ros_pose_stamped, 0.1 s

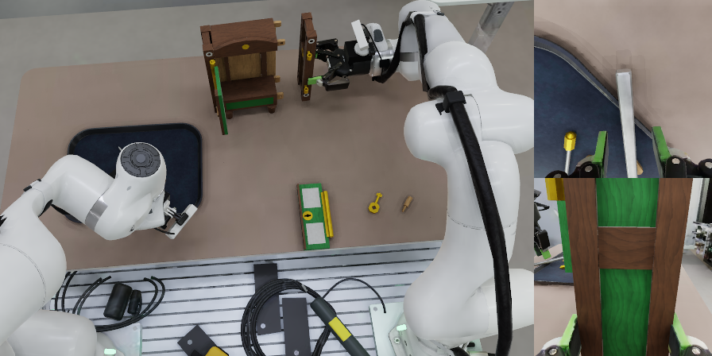R 628 -171 121, -8 100 0, 100 8 1, 73. L 303 242 51, 13 21 -97, -82 58 1, 38. Camera -163 -29 1156, 43 -2 -90, -8 -100 -1
right_pose: {position: {x: 0.6282, y: -0.1710, z: 0.1209}, orientation: {x: -0.477, y: -0.522, z: -0.481, w: 0.518}}
right_gripper: {position: 0.0731}
left_pose: {position: {x: 0.3033, y: 0.2421, z: 0.0508}, orientation: {x: -0.456, y: 0.881, z: 0.063, w: 0.107}}
left_gripper: {position: 0.0375}

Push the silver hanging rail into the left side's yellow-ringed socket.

right_pose: {position: {x: 0.6282, y: -0.1709, z: 0.1209}, orientation: {x: -0.477, y: -0.523, z: -0.481, w: 0.518}}
right_gripper: {position: 0.0328}
left_pose: {position: {x: 0.3060, y: 0.2442, z: 0.0442}, orientation: {x: -0.456, y: 0.881, z: 0.062, w: 0.110}}
left_gripper: {position: 0.0371}
